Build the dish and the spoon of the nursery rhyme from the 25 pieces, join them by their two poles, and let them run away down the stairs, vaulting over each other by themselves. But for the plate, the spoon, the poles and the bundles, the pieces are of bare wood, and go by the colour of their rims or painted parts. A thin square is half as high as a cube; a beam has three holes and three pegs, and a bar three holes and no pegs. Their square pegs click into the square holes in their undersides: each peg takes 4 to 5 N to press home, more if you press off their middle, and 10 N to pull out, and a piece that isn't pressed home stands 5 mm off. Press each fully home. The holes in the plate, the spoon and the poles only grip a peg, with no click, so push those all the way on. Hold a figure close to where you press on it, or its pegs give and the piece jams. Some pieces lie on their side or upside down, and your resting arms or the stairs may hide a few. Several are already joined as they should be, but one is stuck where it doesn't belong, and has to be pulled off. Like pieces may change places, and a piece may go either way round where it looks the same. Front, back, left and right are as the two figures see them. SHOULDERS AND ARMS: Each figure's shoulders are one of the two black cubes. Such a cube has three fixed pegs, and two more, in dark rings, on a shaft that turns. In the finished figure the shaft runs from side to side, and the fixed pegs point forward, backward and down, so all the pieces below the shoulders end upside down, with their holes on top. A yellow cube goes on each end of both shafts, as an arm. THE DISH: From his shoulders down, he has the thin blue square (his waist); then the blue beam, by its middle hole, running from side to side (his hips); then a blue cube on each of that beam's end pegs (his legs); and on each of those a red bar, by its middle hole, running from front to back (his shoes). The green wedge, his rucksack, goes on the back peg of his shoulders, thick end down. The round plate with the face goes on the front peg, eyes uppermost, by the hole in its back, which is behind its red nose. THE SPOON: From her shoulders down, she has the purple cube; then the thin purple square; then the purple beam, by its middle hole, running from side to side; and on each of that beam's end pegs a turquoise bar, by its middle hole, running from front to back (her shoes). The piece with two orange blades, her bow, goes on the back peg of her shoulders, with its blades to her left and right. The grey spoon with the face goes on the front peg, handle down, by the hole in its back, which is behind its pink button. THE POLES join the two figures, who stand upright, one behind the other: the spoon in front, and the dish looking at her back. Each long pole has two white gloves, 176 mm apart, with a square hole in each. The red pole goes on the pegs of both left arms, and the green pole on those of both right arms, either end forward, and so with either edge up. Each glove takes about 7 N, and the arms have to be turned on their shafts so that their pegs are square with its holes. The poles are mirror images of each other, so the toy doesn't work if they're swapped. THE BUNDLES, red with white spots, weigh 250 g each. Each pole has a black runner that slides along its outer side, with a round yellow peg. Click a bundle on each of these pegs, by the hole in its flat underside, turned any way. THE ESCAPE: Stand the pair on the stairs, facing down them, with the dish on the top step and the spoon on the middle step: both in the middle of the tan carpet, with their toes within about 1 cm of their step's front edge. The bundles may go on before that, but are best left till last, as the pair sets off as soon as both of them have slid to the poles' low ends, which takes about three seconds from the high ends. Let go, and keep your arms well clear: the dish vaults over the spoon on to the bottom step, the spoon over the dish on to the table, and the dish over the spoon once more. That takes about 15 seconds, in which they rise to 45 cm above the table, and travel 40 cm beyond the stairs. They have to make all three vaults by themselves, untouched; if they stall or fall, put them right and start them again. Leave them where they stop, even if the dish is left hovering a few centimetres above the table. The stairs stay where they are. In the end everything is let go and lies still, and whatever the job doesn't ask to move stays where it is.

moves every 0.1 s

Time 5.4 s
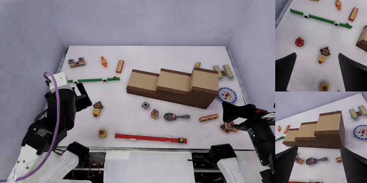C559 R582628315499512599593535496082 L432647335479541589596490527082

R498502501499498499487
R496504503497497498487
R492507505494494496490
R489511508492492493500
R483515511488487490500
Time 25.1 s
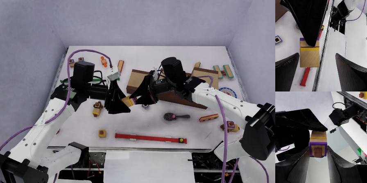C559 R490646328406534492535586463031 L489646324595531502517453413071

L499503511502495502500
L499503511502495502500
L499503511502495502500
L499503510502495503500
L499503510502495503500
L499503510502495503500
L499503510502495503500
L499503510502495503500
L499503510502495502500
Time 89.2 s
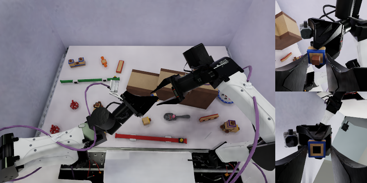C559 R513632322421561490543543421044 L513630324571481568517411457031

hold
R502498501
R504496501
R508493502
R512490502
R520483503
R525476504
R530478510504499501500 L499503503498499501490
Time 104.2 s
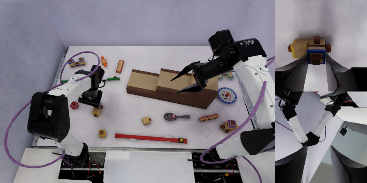C559 R531626332422563497543549424044 L439699348467594505517501599031

L504520483488500501490
L503520480491500502490
L501515485495500500490
L500510490497500498490
L500505495498500497490
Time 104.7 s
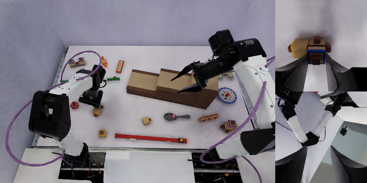C559 R531626332422563497543549424044 L439699348466594505517501599031

L500500499500500498490
hold
hold
hold
hold
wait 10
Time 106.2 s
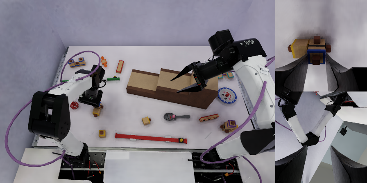C559 R531626332422563497543549424044 L439699348467594505517501599031

hold
hold
R502500506502500500525
R503500513505500499525
R506500526509500497519
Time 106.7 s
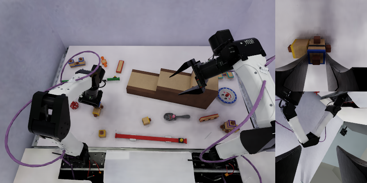C559 R531626333422563498542550424068 L439699348467594505517501599031

R509499536514500496500
R513501543517500494500
R517506545519500492500
R518507545519499491500
R519510545520498490500
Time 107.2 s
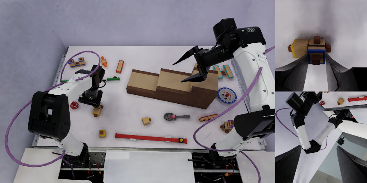C559 R536627349425566508544559432069 L439699348467594505517501599031

R521511546520497489500
R522512544520497488500
R524514544520497488500
R526516542520497487500
R526516540519496487500
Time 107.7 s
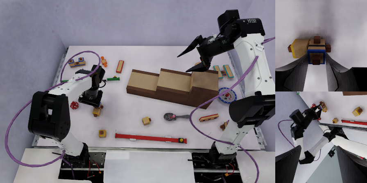C559 R544632364432571518553564444069 L439699348467594505517501599031

R528518541520495486500
R529520542520494485500
R529521539519494485500
R530522538519494484500
R531523537519493484500
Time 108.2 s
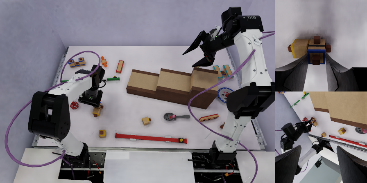C559 R554640375440576525564564458069 L439699348467594505517501599031

R529521534518493484500
R530523535518492484500
R531525536519490483500
R529523533517491484500
R530524534518490483500
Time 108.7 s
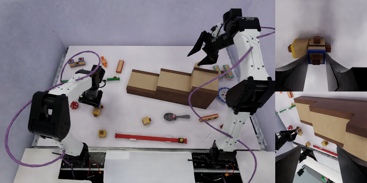C559 R563649384449581530576558472069 L439699348467594505517501599031

R531526534518489483500
R528522531517490484500
R529526531516489484500
R530532531515488483500
R526531528513489485500
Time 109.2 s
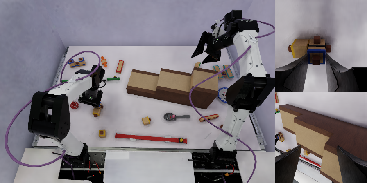C559 R572658392456583535587549491069 L439699348467594505517501599031

R528535529513489484500
R529535530515488483500
R525528527514489485500
R526530529515488484500
R527532532516487483500
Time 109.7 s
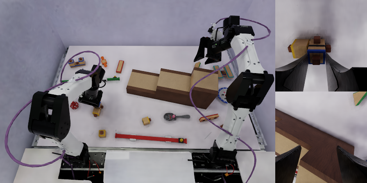C559 R579669398462584538592538508069 L439699348467594505517501599031

R524528527514489485500
R525532528514488485500
R526534530515488484500
R523527526514490486500
R523530527514489485500
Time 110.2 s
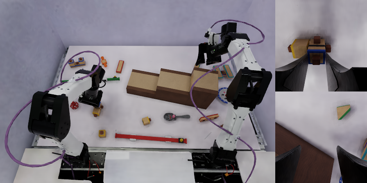C559 R585681403467585542594524525069 L439699348467594505517501599031

R522527526514489485500
R521526526514489485500
R518525524512491487500
R516522522511493488500
R513518520509495490500
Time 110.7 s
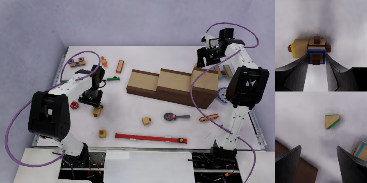C559 R589690408471584546592511538069 L439699348467594505517501599031

R512514518508497491500
R511512517507498492500
R509509513506499494500
R507509512505500495500
R506509511504500495500
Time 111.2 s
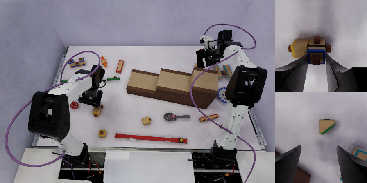C559 R591693411472583548591506542069 L439699348467594505517501599031

R505510512504500495500
R504511512503500496500
R504508510503501496500
R504505509503501496500
R504501509504501496500
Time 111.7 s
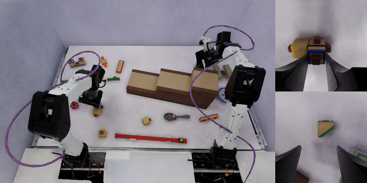C559 R591696411472583548590506542069 L439699348467594505517501599031

R504499509504501496500
R504500509504501496500
R504500508504501496500
R504500508503501496500
R505500508503501496500
R505500507503501496500
R505500507503501496500
R504500507503501496500
R504500507503501497500
R504500507503501497500
R504500507503501497500
R503500507503501497500
R503500507503501497500
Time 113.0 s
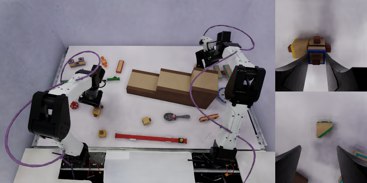C559 R591696412473583549591505542069 L439699348467594505517501599031

R503500507503501497500
R503500506503501497500
R503500506502501497500
R503500505502501497500
R503501505502501497500
R503501505502501497500
R504501505502501498500
R504501505502501498500
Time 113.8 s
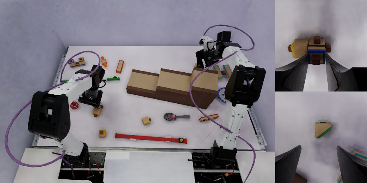C559 R592696412474583549591504542069 L439699348467594505517501599031

R503500505502501498500
R502500505502500498500
R502501505502500498500
R503500505502501498500
R502500505502501498500
R502500505502500498500
R503503508502500498500
R503506511502500498500
R502506511502500498500
R502502512503500498500
R502496512504500498500
R502492514505500498500
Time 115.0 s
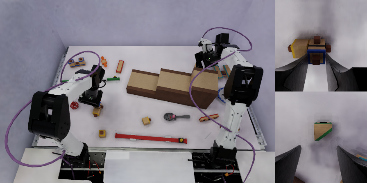C559 R592700413474584547591505542069 L439699348467594505517501599031

R500497517505500498500
R498504518505500498500
R498505516504500498500
R498506516504500498500
R497503517505500498500
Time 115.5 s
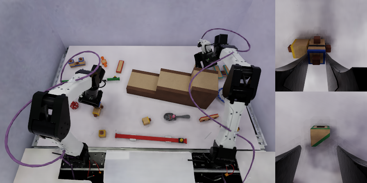C559 R592704414473584547591505542069 L439699348467594505517501599031

R496501519506500498500
R495498518506500498500
R495498518505501498500
R496498518505501498500
R496499517505501498500
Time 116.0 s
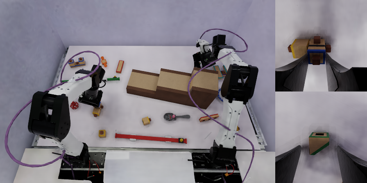C559 R591706417473584548590504543069 L439699348467594505517501599031

R497500515504501498500
R497502513503501498500
R497502512503501498500
R497502510502501498500
R498502508502502498500
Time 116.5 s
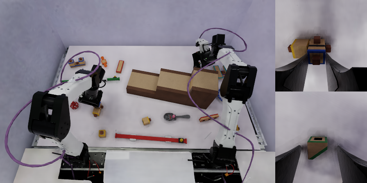C559 R591706419474583549590503543069 L439699348467594505517501599031

R498502507502502498500
R498502506
R498502506
R498501506
R498501506
R498502506
R498502506
R498502506
R498502506
R498501506
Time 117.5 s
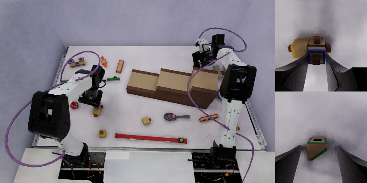C559 R591706420475583550590502543069 L439699348467594505517501599031

R498501505
R499501504
R500501503
R500501502
R500501502
R500501502
R500501502
R500501502
R500501502
R500501502
R500501502
R500501502
R500501502500500500460
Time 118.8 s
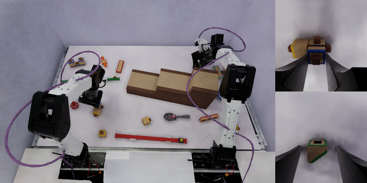C559 R591706421476583551591501542064 L439699348467594505517501599031

R500501502500500500460
R499501501500500500460
R498501498499500501467
R498501498499500501469
R498501498499500501469
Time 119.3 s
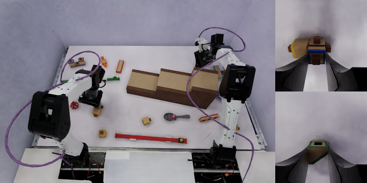C559 R591706421476582551591500542031 L439699348467594505517501599031

R498501498499500501469
R498501498
R498501498
R498501498
R499501498
R499501498
R499501498
R499501498
R499501498
R499501498
R499501498
R499501498
R499501498
R499501498
R499497498 L500497500
R499494499 L500493500
R497485498 L502485500500501499490
R495475497499501501490 L504476500500502497490
R487464494498503503490 L511473497498504493490
R481453494498505504490 L515470497498506491490
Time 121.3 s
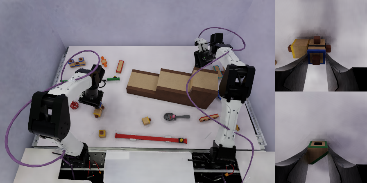C559 R589705419475585547591505540031 L442698347472596501518504598031

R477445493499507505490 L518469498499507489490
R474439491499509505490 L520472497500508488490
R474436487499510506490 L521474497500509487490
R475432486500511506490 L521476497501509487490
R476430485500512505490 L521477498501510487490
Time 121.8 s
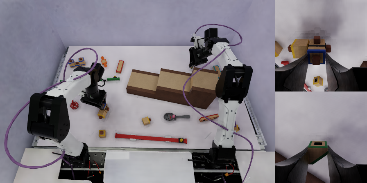C559 R577695414471587540594516531031 L449694343488599497527507596031

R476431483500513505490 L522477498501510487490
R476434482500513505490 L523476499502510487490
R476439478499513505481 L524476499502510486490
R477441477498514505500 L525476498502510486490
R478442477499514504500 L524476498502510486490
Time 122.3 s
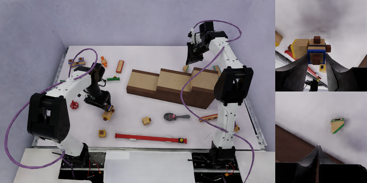C559 R564682406469588536595527518000 L457692340504600492537506593031

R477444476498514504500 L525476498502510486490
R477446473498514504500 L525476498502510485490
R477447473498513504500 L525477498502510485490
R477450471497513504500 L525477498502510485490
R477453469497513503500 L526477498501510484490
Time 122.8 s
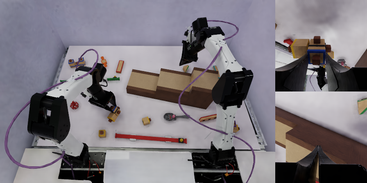C559 R552673397467589531594534502000 L465690337520597488547501588031

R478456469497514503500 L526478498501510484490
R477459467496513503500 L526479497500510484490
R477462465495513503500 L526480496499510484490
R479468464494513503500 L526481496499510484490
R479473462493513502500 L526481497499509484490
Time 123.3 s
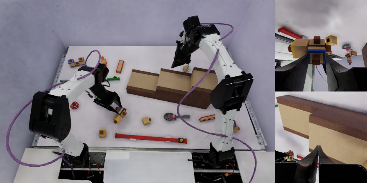C559 R539664385465590525591539487000 L473686334535592482556495583031

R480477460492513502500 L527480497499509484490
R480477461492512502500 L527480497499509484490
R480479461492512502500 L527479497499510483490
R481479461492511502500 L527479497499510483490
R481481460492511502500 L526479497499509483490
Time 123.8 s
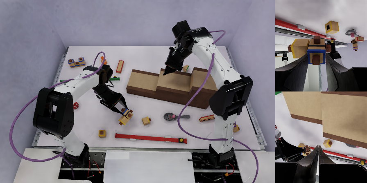C559 R527662372464592516588539472000 L481684331548584473563489577031

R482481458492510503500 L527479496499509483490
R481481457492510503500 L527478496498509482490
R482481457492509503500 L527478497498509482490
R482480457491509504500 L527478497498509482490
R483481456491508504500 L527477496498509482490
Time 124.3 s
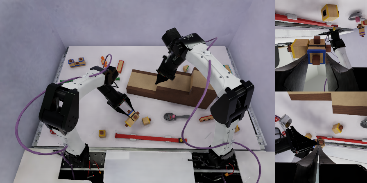C559 R517660357462592506583537459000 L489682327558573464568481570031

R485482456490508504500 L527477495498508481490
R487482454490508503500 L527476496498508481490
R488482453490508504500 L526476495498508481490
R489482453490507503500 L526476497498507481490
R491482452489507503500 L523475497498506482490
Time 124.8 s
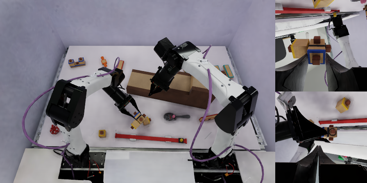C559 R509658340459591494579532448000 L497679324565561454571472564031

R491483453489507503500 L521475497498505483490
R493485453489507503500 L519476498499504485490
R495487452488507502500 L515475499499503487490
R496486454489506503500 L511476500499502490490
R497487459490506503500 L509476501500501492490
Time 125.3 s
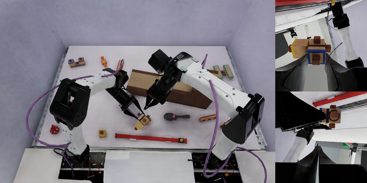C559 R505656322458589481576523439000 L501676321569552450571465562031

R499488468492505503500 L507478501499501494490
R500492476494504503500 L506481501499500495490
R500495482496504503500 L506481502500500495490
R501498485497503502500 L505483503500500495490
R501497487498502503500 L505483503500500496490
